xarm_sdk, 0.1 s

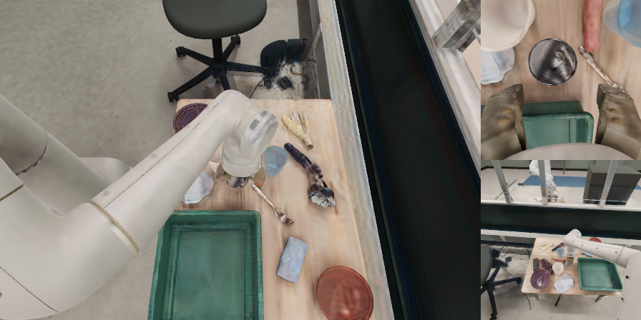R 562 -79 123, 1 -1 -100, 99 -13 1, 120. Camera 535 -361 792, 4 45 -89, 100 -7 1
arm.set_servo_cartesian([561.7, -79.2, 123.1, 179.7, 0.3, 82.6])
arm.set_gripper_position(664)

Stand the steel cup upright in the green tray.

arm.set_servo_cartesian([554.6, -57.9, 97.6, 180.2, -0.1, 89.4])
arm.set_gripper_position(659)
